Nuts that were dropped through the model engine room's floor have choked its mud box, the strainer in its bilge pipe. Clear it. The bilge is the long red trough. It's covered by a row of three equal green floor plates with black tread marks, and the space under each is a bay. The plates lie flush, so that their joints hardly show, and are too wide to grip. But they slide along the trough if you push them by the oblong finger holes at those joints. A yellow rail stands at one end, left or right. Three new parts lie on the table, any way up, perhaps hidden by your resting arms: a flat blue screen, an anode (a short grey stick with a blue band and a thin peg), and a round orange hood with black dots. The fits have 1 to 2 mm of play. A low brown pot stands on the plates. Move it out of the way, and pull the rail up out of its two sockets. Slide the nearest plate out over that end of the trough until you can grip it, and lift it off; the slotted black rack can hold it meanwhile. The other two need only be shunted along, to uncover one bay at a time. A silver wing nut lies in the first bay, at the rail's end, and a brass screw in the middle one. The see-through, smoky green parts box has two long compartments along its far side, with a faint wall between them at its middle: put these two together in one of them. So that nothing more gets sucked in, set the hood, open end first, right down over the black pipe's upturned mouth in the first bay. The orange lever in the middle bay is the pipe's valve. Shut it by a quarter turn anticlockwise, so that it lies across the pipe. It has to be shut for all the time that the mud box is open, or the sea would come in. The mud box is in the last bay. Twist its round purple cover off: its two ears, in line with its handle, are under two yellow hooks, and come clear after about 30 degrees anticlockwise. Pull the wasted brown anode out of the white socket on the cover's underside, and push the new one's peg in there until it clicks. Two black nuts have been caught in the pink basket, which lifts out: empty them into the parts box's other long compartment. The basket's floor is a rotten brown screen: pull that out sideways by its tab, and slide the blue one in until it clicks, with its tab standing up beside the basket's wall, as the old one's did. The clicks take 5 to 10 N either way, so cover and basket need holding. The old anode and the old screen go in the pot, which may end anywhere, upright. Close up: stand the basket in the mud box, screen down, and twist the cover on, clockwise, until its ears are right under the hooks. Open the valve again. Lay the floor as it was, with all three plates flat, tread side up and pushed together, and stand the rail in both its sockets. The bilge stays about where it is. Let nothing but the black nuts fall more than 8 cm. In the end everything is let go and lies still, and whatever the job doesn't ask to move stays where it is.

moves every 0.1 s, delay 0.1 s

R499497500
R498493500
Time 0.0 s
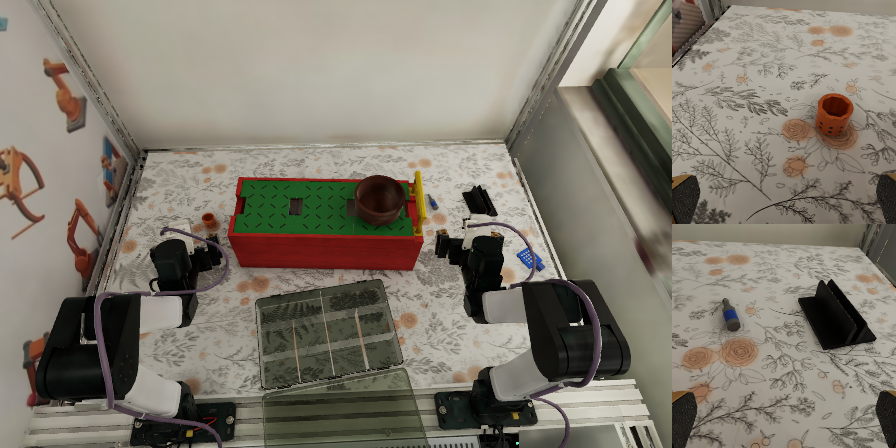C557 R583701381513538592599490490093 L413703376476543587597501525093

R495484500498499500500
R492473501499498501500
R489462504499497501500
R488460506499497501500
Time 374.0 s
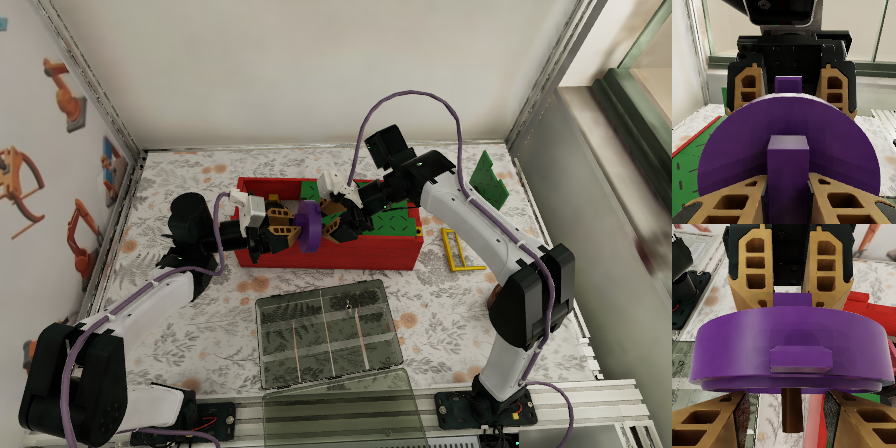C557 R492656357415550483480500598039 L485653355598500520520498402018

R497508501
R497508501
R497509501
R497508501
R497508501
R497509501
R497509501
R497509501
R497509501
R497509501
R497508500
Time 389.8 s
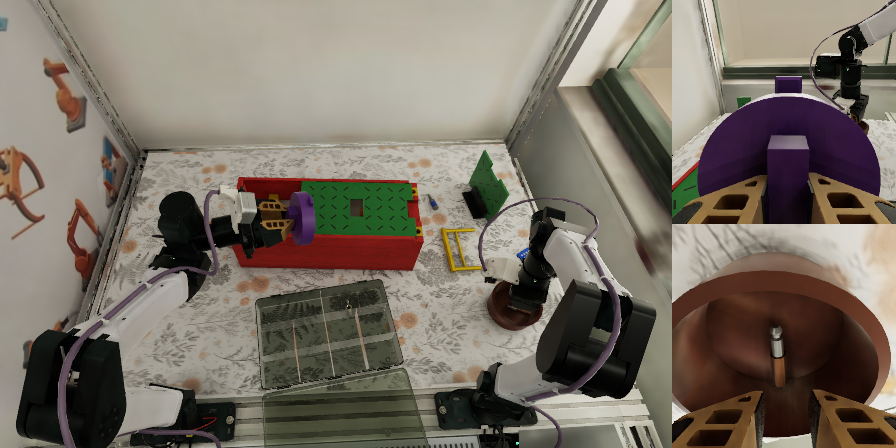C557 R607705339516598493543499590028 L482649356597498524524504403018

R486469519504508502511
R479476526506511504500
R481485520505511504500
R481491525505514506500
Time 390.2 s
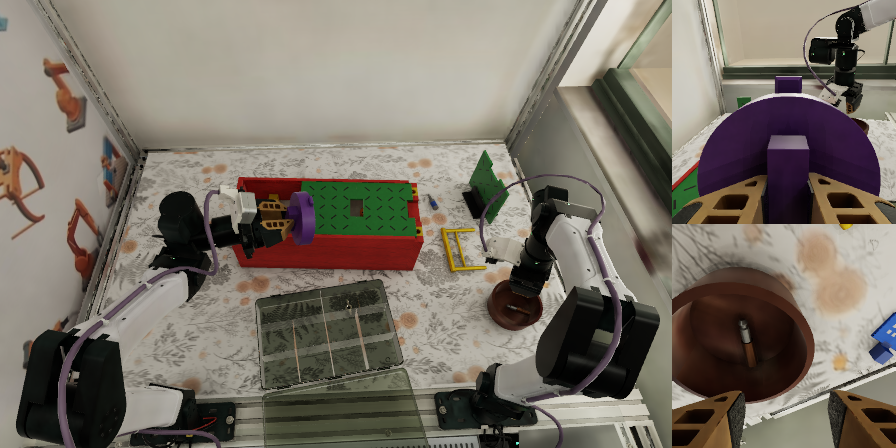C557 R605694348518598503546489588043 L482649356597498524524504403018

R479495530506515507500
R476495538508516508500
R474494542510517509500
R475493546511518509500
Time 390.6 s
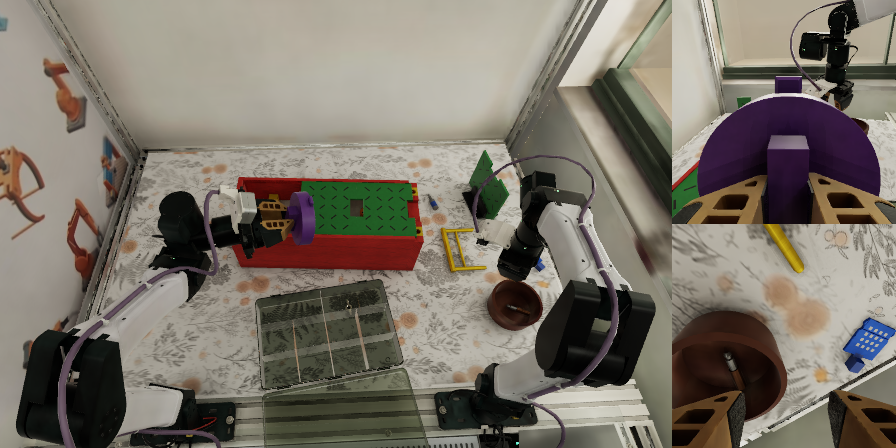C557 R599692356516599507556485582043 L482649356597498524524504403018

R478494545511516509500
R478495547512516510500
R478494549513516511500
R477493552514516511500
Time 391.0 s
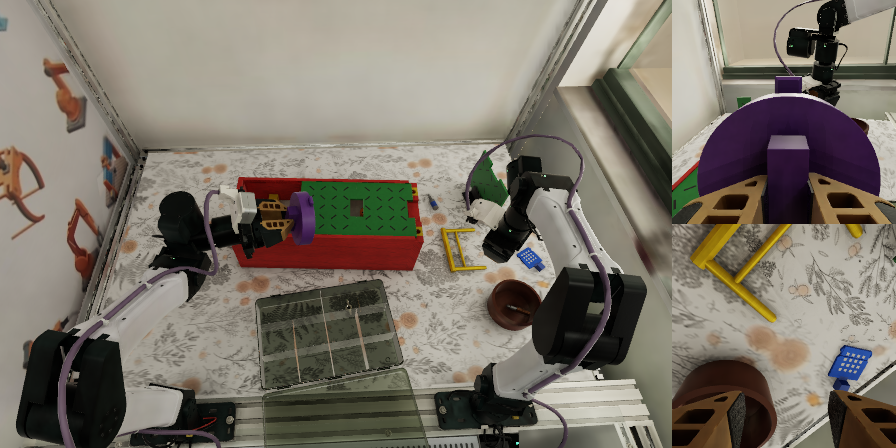C557 R594690367512598514567482572043 L482649356597498524524504403018

R475493555514516512500
R474493556513516512500
R477494552512514512500
R476493552512514513500
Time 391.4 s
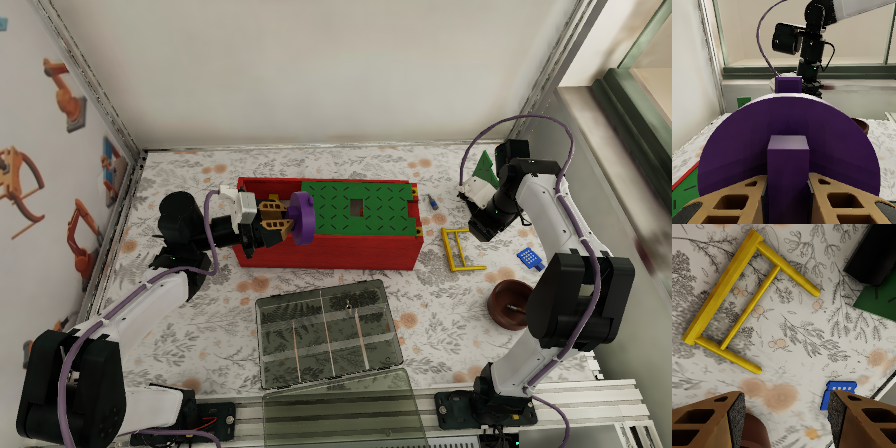C557 R589688378507597522576480562043 L482649356597498524524504403018

R476493552512514514500
R476493551512513514500
R475495553512512515500
R474496553511512516500
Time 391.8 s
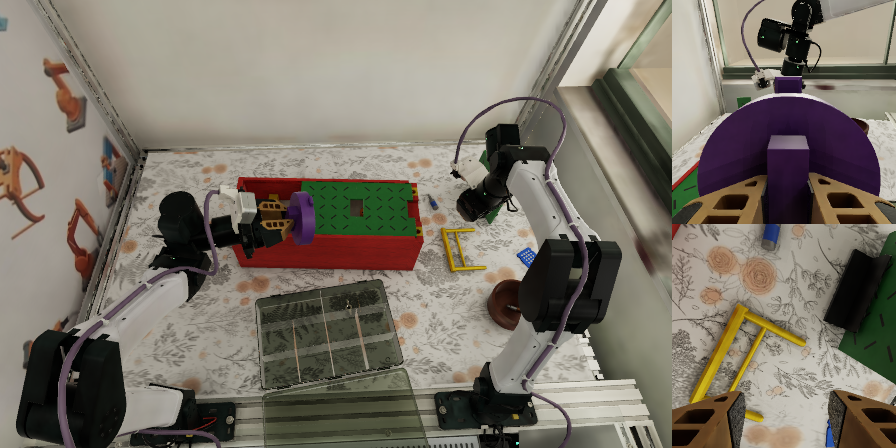C557 R583685389502595530584482552043 L482649356597498524524504403018

R474496554511512516500
R474505553511511516500
R474514551510511516500
R479514541508508513500
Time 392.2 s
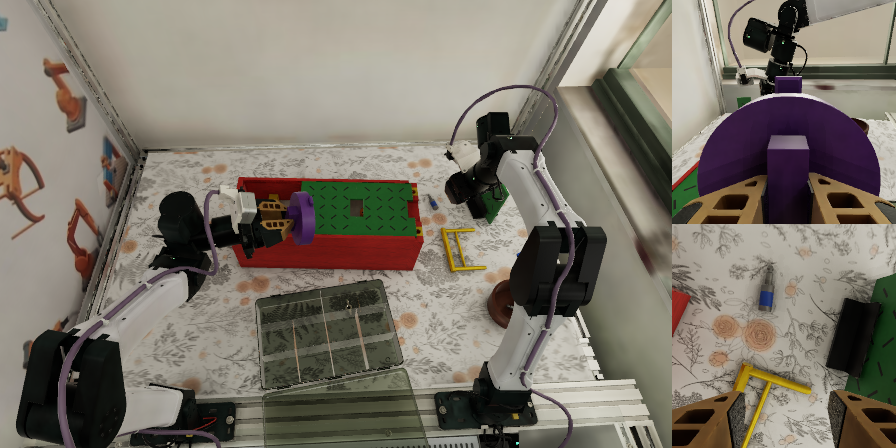C557 R578686401496593537590488541043 L482649356597498524524504403018

R482521537508506512500
R484523533508505510500
R484527531508504510500
R485528525505503508500
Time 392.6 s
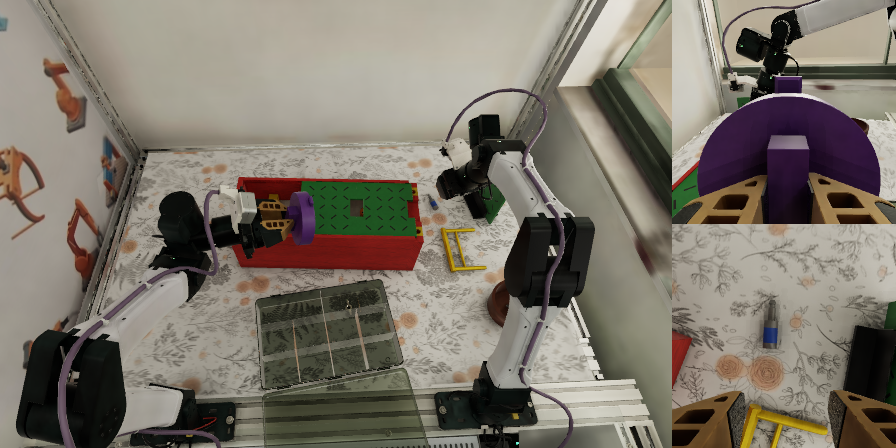C557 R575691407492591541593493535043 L482649356597498524524504403018

R486529521504502508500
R487524520504502507500
R488522518504501506500
R488522517503501506500
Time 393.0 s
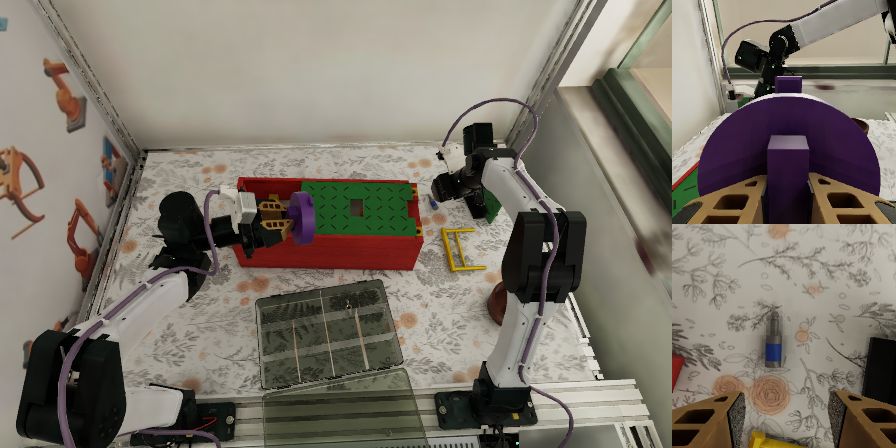C557 R574697410490590543594495533043 L482649356597498524524504403018

R488521515503501506500
R488520514503500506500
R489518513502500506500
R489518513502500505500
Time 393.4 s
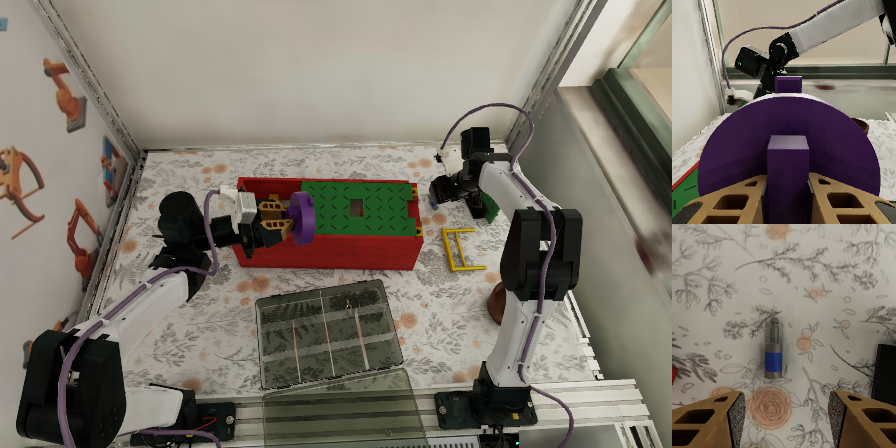C557 R574701411490589544595495532043 L482649356597498524524504403018

R489519513502500505500
R489518512502500505500
R489516511501500505500
R490513510501500505500
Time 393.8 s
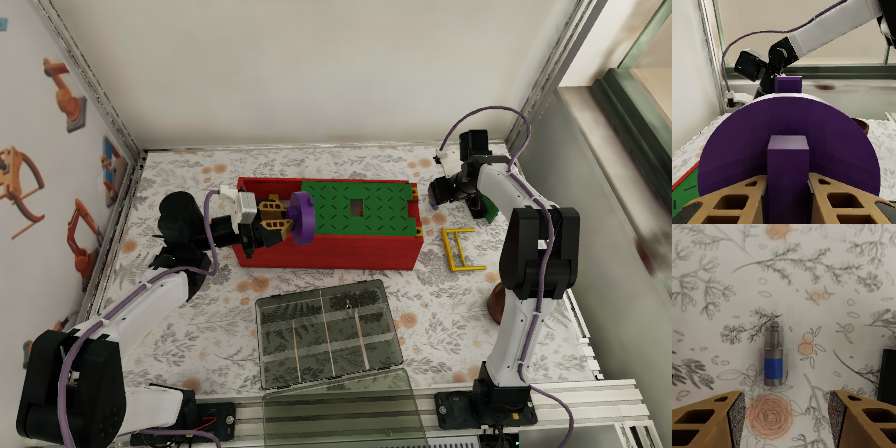C557 R573703412489589544595495532043 L482649356597498524524504403018

R490512510501500505500
R490511510502500505500
R490511510502500505500
R490511509501500505500
R490510509501500505500
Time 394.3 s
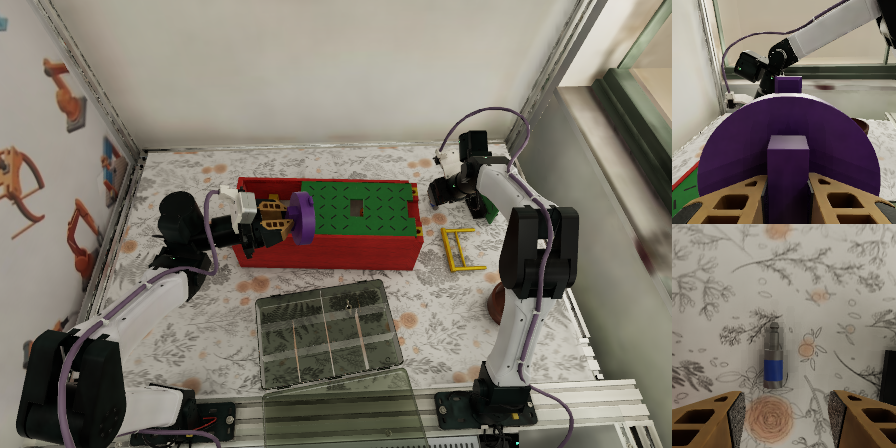C557 R573703412489589545595495532043 L482649356597498524524504403018

R490510509501500505500
R490510509501500505500
R490510509501500505500
R490510509501500505500
R491509508501500504500
R493504507501500503500
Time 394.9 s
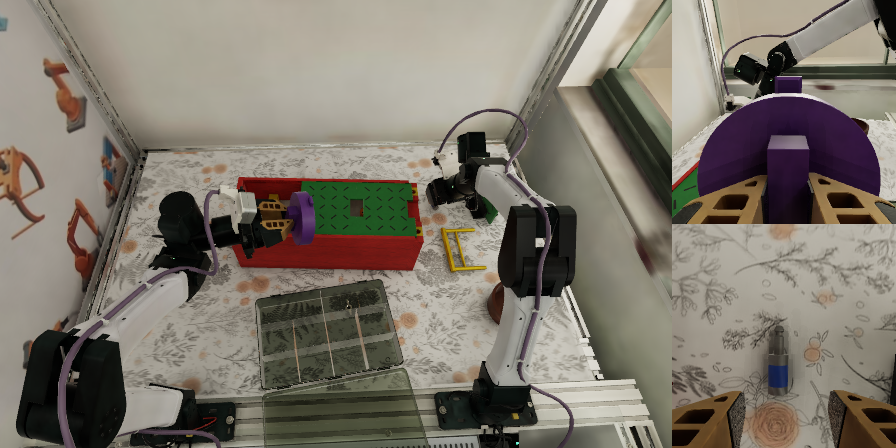C557 R572706413487589544595498531043 L482649356597498524524504403018

R497499505
R499496505
R500496505
R500496504
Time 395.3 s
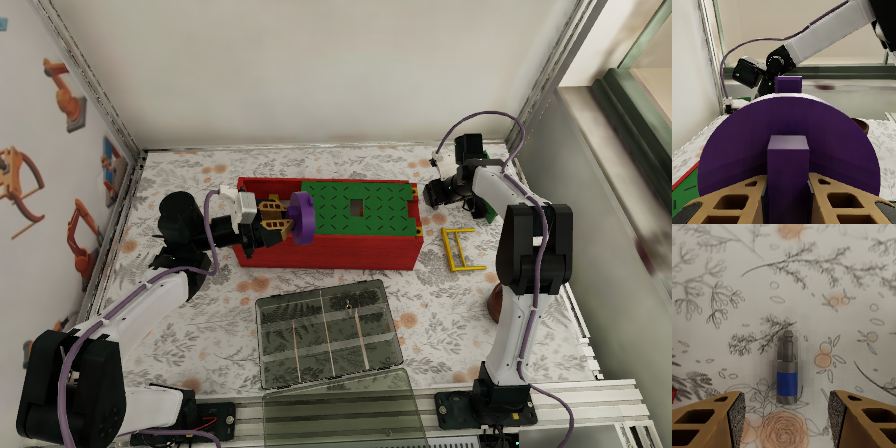C557 R571707413486589544595500531043 L482649356597498524524504403018

R500496504
R500497504
R500497504
R500497504
R500497504
R500497504
R500497504
R500497503
R500497503
R500497503
R500497503
R500499503
R500501503
R500507502
R500513501501501500500
R500519499
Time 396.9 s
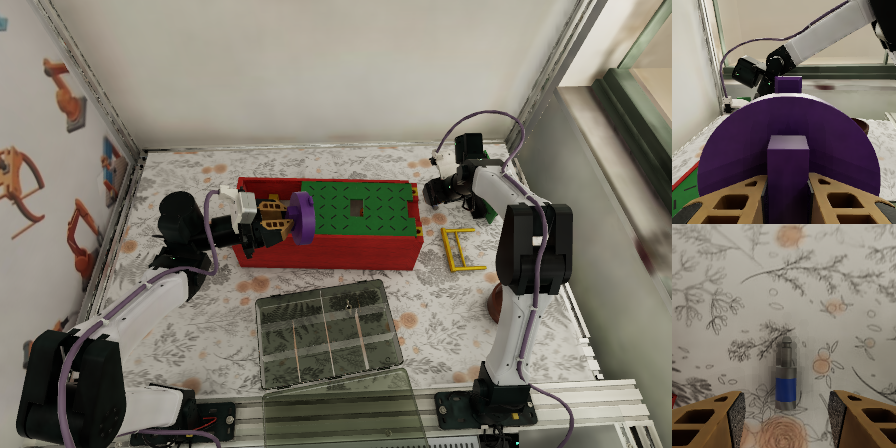C557 R571707414486588546595499531043 L482649356597498524524504403018

R500522497
R500520498499501500500
R501516499
R501513500
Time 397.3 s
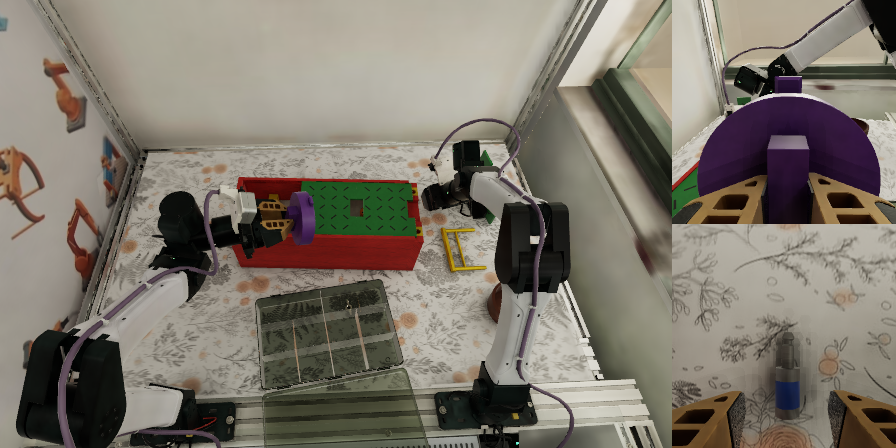C557 R571712414486588545595500530043 L482649356597498524524504403018

R500512499
R500513498
R501512498
R500511498
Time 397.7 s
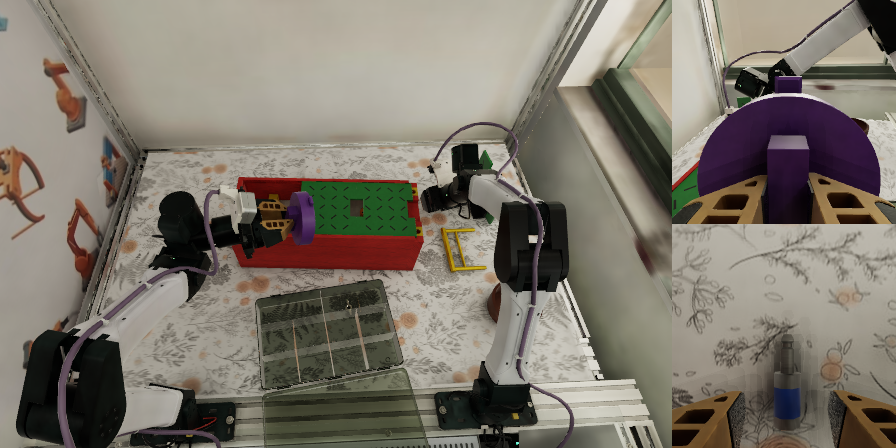C557 R571714414486588546595500530043 L482649356597498524524504403018

R500510498
R500509497
R500508497
R500507497
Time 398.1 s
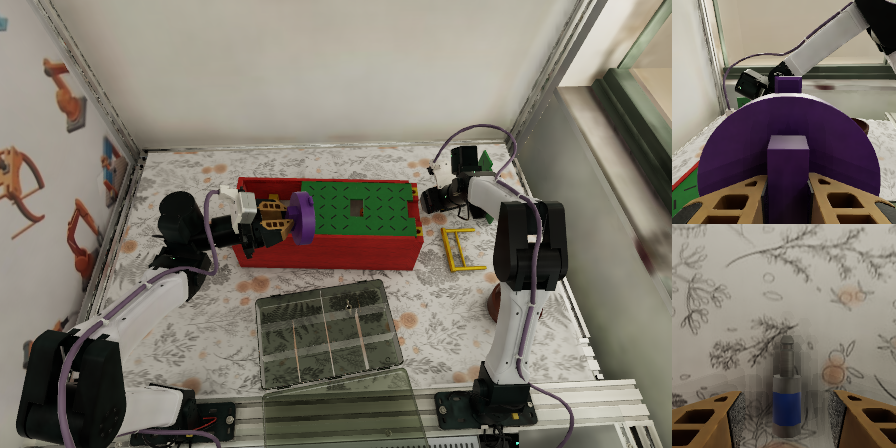C557 R571715414486587546595500530043 L482649356597498524524504403018

R500507497
R501507496
R500507496
R500507496
R500506496
R501506496
R500506496
R501506496
R501506496
R501506496
R500506496
R500506496
R500506497
R500505497
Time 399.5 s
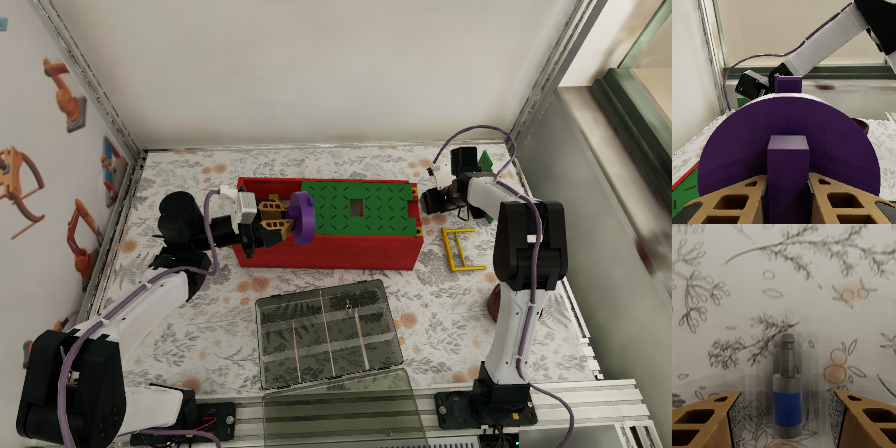C557 R571716414486588546595500530043 L482649356597498524524504403018

R501505498
R500504498
R500504498
R501504498
R501504498
R500504498
R500504498
R500504498
R501504498
R501504498
R500503498
R501503498
R501503498
R500503498
R501503498
R501503498
R501503498
R500503498
R501503498
R500502499
hold
hold
R501502499
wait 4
R501501499500501499460
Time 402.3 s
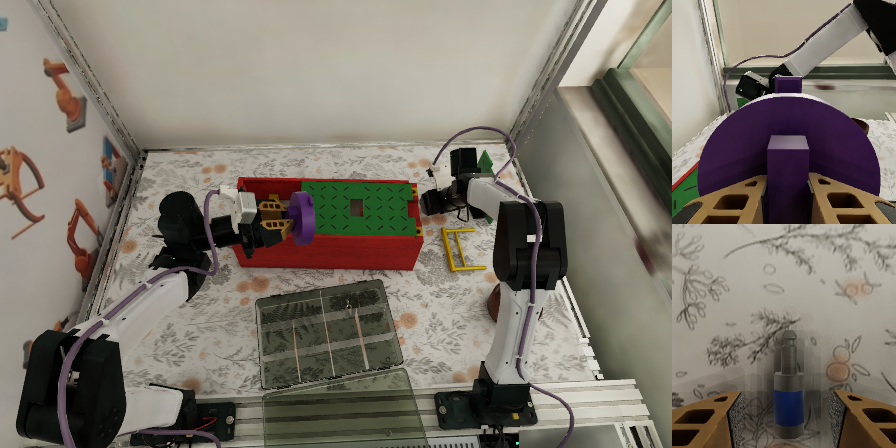C557 R571717413486588545595500530043 L482649356597498524524504403018

R501500500500501499460
R501500500500501499478
R501499500500501499486
R501499500500501499486
